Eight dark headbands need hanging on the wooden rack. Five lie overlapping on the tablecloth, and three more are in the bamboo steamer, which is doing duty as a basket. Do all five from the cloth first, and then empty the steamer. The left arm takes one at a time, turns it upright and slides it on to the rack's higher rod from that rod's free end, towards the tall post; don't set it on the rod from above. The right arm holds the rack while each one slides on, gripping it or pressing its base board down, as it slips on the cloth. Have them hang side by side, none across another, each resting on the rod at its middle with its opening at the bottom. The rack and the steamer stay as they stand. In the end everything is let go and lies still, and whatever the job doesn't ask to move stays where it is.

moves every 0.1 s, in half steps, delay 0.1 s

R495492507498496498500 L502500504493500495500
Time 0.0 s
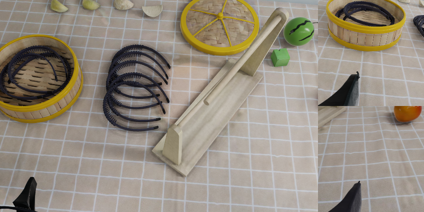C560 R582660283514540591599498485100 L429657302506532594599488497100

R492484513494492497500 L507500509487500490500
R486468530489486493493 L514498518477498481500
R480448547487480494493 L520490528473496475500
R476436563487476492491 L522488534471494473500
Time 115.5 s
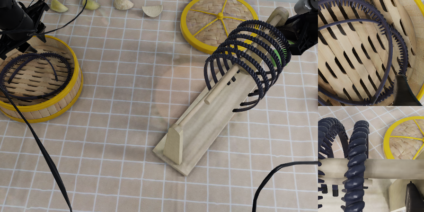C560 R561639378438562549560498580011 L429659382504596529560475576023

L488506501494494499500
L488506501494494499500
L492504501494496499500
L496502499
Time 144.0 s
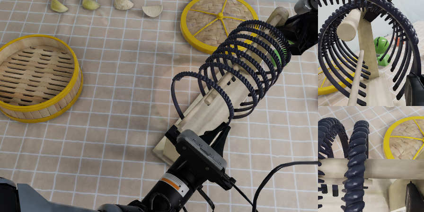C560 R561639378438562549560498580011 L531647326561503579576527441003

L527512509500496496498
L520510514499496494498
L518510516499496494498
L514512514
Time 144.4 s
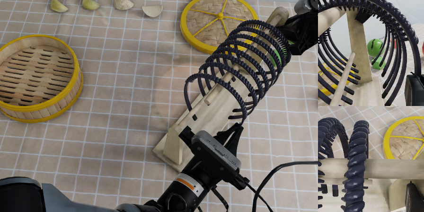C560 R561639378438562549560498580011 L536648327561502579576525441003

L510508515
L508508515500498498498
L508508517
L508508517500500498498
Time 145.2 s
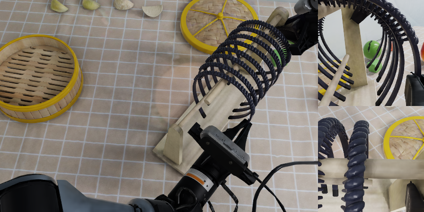C560 R561639378438562549560498580011 L540649330561501579577522440003

L499506506
L499506506
L499506504
L499504504
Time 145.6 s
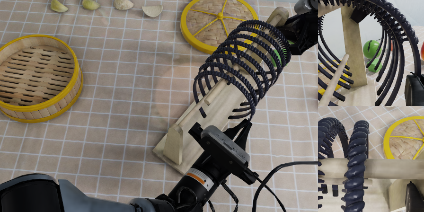C560 R561639378438562549560498580011 L540650330561501579577523440003

hold
hold
hold
hold
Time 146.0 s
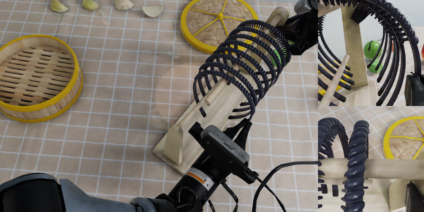C560 R561639378438562549560498580011 L540650330561500579577523440003

hold
L498500500500500498522
L498500500500500498522
L488500483502500502514
L478500466505500507500
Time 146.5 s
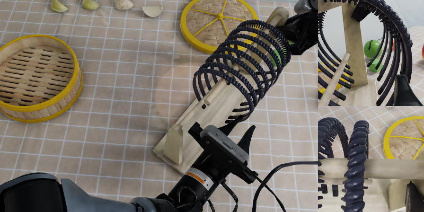C560 R561639378438562549560498580011 L540651330561501579577522441023

R500500500500500500508 L465488458505498507500
R500500500500500500508 L460472451503498506500
R500500500500500500505 L454452451
L450442454500498498500
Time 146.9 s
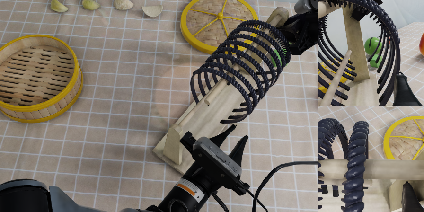C560 R561639378438562549560498580018 L535649324561502579576527441023

L459450465
R513488490 L462454468500500496500
R526478483 L464454468500500496500
R539462469 L468460470
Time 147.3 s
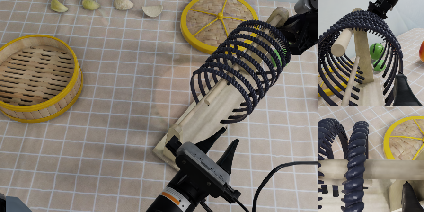C560 R562639378438562549560498580018 L529640318561500579577525441023

R548452462 L475470477498500498500
R540458465 L482484484
R532464468502500498500 L489494489
R527470471502502498500 L493500493
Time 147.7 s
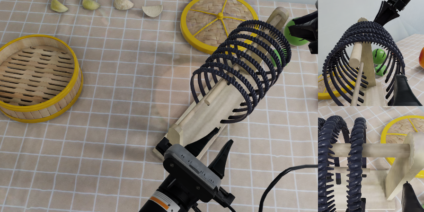C560 R568633374438561549561498579018 L526635316561498580578523441023

R525474473 L495502493
R523476477 L497502492
R520482481502500500500 L497502494
R516484482504500500500 L497502494
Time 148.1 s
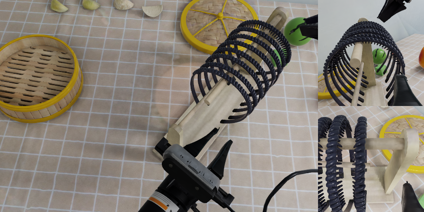C560 R571629371439561551562497578018 L525635315561499580578523441023

R514484484 L498502496
R514482484504502500500 L498502496
R514480484
R512482486
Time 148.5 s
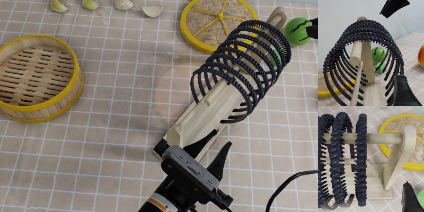C560 R573628369440561551563496578018 L525635315561500579577523441023

R509486491
R505490493
R503492494
R503492494
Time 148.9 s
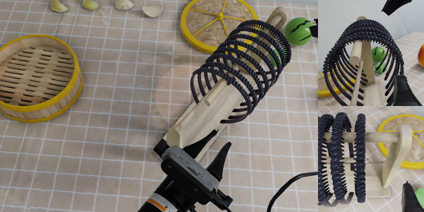C560 R574627368440561552563496577018 L525635315561500579577523441023

R503492494
R501494494
R501496496
hold
hold
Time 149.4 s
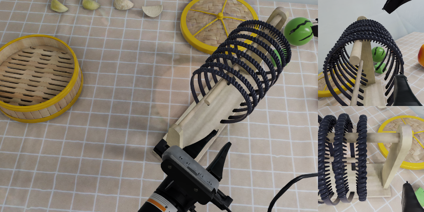C560 R575626368440560552563495577018 L525635315561500579577523441023

hold
hold
hold
hold
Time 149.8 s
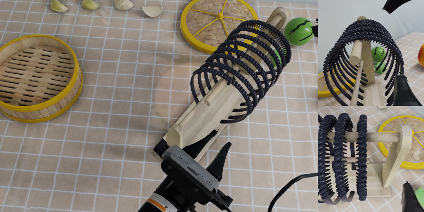C560 R575626368440560552563495577018 L525635315561500579577523441023

hold
hold
hold
hold
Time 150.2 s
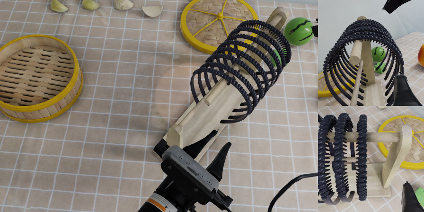C560 R575626368440560552563495577018 L525635315561500579577523441023

hold
hold
hold
hold
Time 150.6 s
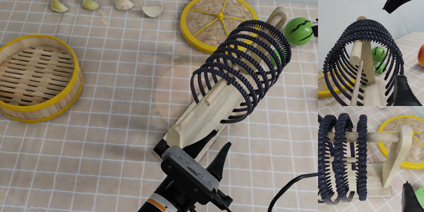C560 R575626368440560552563495577018 L525635315561500579577523441023

done
